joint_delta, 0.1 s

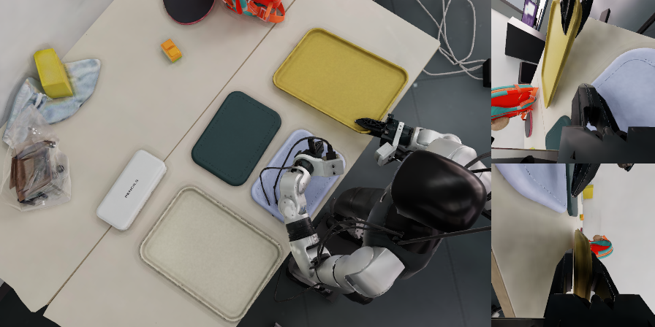R joints 38 -10 -22 -26 -64 -40 -4, 175 -192 65, 95 24 -21, 23 -7 97, 16. L joints -35 13 -30 5 32 -24 -57, 227 -94 55, 0 -85 -52, -57 43 -70, 0. Camera 193 290 1217, 14 -19 -97, -82 -57 0

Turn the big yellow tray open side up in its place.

R495494501502496511531513 L499508503506495474509500
